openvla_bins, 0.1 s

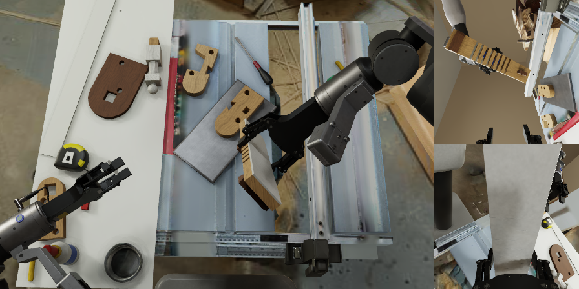R 71 17 715, -70 54 47, -68 -70 -20, 60. L -170 45 732, 82 -53 20, -4 31 95, 53. Camera 909, 0 -33 -95

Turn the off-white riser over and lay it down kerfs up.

120 128 122 119 122 134 72 131 130 127 136 122 134 186
